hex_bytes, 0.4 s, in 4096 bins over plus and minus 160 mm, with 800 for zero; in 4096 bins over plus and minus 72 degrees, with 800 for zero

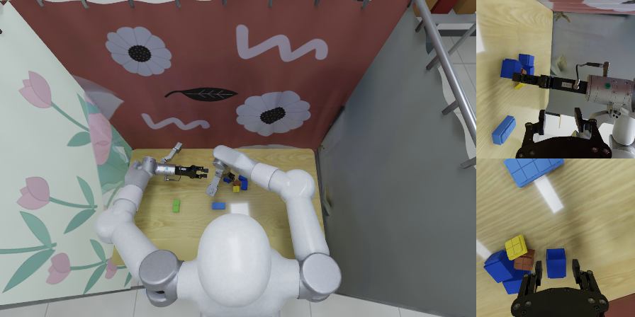R -69 1232 445, 0 100 1, -91 0 42, 46. L -166 1135 434, 97 22 -2, 22 -97 12, 45. Camera 1288, -1 91 41, 100 1 0

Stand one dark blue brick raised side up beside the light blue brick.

80C7FC9208008008005EF8008008008008008005B6
